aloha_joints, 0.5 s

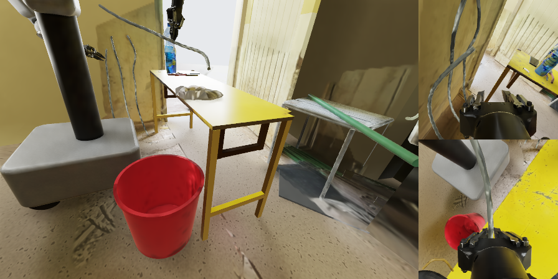R joints 48 69 -101 88 30 -16 -73, 427 -124 210, -20 -18 -96, 78 56 -27, 13. L joints 141 -64 -47 -102 -73 -25 20, 97 475 67, 85 17 -50, 40 -83 39, 41. Camera 176 -1029 199, 42 78 -47, 90 -43 7
[2.469, -1.108, -0.821, -1.772, -1.270, -0.436, 0.353, 0.46, 0.833, 1.209, -1.757, 1.534, 0.520, -0.281, -1.270, 0.15]

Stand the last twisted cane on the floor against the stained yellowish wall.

[2.599, -1.074, -0.914, -1.844, -1.268, -0.442, 0.463, 0.47, 0.806, 1.267, -1.714, 1.498, 0.701, -0.377, -1.256, 0.00]
